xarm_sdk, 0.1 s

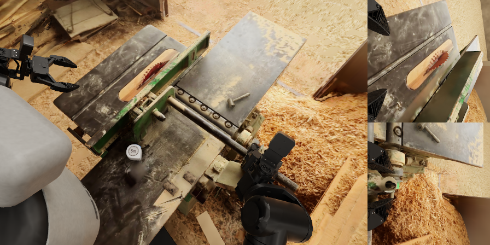R 594 -221 110, 69 16 -71, 22 -97 -1, 48. L 262 448 102, 74 -29 -60, -38 -92 -2, 92. Camera 223 -247 844, 28 35 -90, 78 -63 0
right.set_servo_cartesian([594.0, -220.6, 110.3, -179.5, -45.1, 12.5])
right.set_gripper_position(440)
left.set_servo_cartesian([262.2, 448.0, 102.0, -178.5, -53.0, -23.5])
left.set_gripper_position(850)

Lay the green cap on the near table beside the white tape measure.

right.set_servo_cartesian([594.0, -221.3, 105.0, -179.5, -45.0, 12.4])
right.set_gripper_position(431)
